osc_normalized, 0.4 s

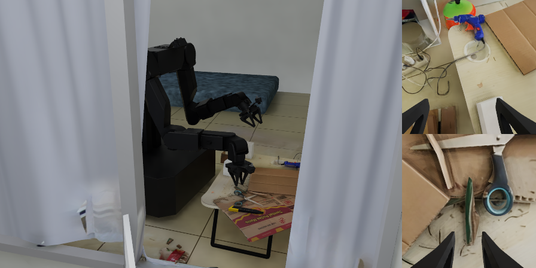R 612 -214 36, 9 -7 -99, -57 -82 1, 29. L 549 219 174, 69 -16 -71, -21 -98 1, 71. Base. Camera 1121 -1674 827, -40 85 -34, 90 43 0

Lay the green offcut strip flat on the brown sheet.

[-0.012, -0.020, -0.011, -0.007, 0.005, -0.008, 0.40, 0.000, 0.000, 0.000, 0.000, 0.000, 0.000, -0.44, 0.000, 0.000, 0.000]
